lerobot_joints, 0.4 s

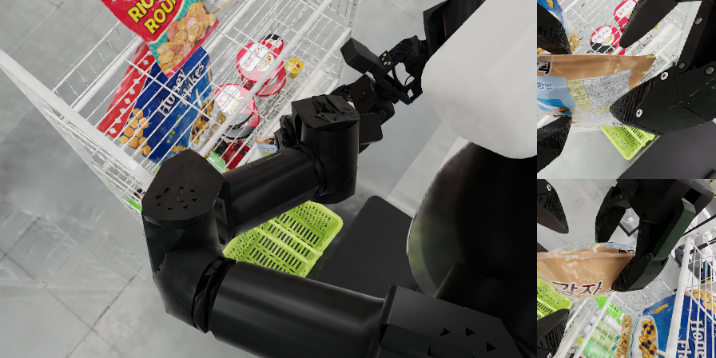R joints 18 -39 16 -124 -34 43 22, 296 -74 -21, 33 71 -62, 68 -64 -36, 90. L joints -78 15 -120 -119 4 64 -36, 331 -26 -27, 24 -10 -97, -68 70 -24, 72. Camera 137 309 988, 18 -26 -95, -81 -58 0
{"right_j1.pos": 18.5, "right_j2.pos": -39.4, "right_j3.pos": 16.1, "right_j4.pos": -124.4, "right_j5.pos": -34.1, "right_j6.pos": 43.4, "right_j7.pos": 21.7, "right_grip.pos": 100, "left_j1.pos": -78.1, "left_j2.pos": 15.0, "left_j3.pos": -119.7, "left_j4.pos": -119.4, "left_j5.pos": 3.8, "left_j6.pos": 64.1, "left_j7.pos": -35.9, "left_grip.pos": 79}

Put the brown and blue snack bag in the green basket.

{"right_j1.pos": 17.8, "right_j2.pos": -38.5, "right_j3.pos": 16.8, "right_j4.pos": -123.7, "right_j5.pos": -33.8, "right_j6.pos": 43.7, "right_j7.pos": 21.1, "right_grip.pos": 49, "left_j1.pos": -78.1, "left_j2.pos": 15.1, "left_j3.pos": -119.6, "left_j4.pos": -119.4, "left_j5.pos": 3.8, "left_j6.pos": 64.2, "left_j7.pos": -35.9, "left_grip.pos": 37}
